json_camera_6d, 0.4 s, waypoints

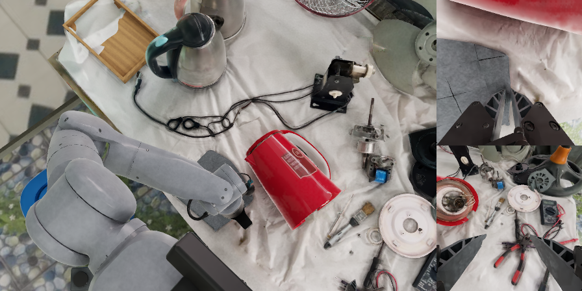R 350 336 960, 29 -30 91, 88 46 -13, 78. L 43 186 1142, 16 34 93, 62 70 -36, 9. Camera 1174, 0 -25 -97
{"right": {"position": [0.350, 0.336, 0.960], "rotation": [0.378, -0.835, -0.401, 0.878, 0.460, -0.132], "gripper": 0.078}, "left": {"position": [0.043, 0.186, 1.142], "rotation": [0.768, -0.632, 0.099, 0.620, 0.697, -0.359], "gripper": 0.009}}

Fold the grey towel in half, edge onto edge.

{"right": {"position": [0.350, 0.336, 0.960], "rotation": [0.378, -0.835, -0.401, 0.878, 0.460, -0.132], "gripper": 0.078}, "left": {"position": [0.042, 0.184, 1.143], "rotation": [0.769, -0.632, 0.098, 0.621, 0.700, -0.353], "gripper": 0.000}}
